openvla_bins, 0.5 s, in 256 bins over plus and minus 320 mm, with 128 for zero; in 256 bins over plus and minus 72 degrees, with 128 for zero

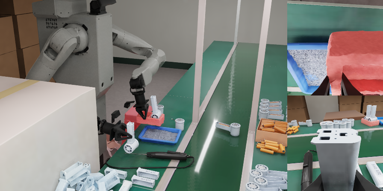R -58 190 1572, 92 22 -33, -39 36 -85, 30. L 5 127 1925, 22 94 26, 30 -32 90, 14. Camera 883, 0 -94 -34

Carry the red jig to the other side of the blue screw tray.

128 128 128 128 128 128 52 136 123 163 128 129 128 0
